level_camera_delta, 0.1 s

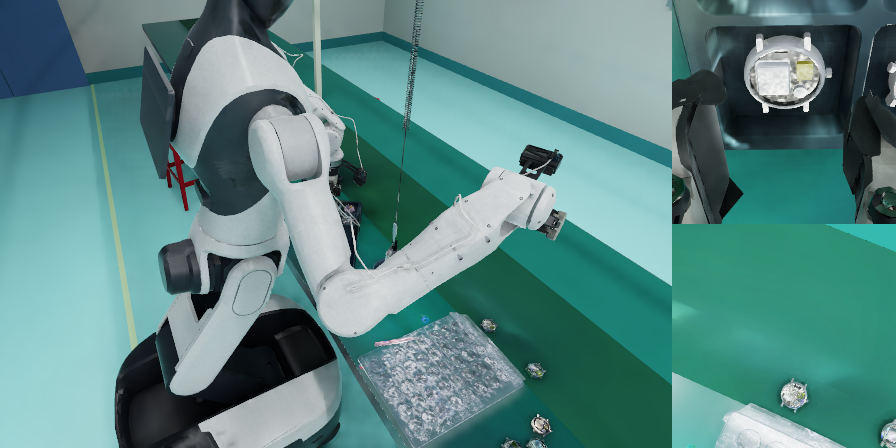R 409 525 684, 50 60 62, 78 0 -62, 120. L -17 839 1192, 1 100 0, -12 0 -99, 44. Camera 886, 0 62 78, 100 0 0

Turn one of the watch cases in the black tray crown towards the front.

L498501499500500501499
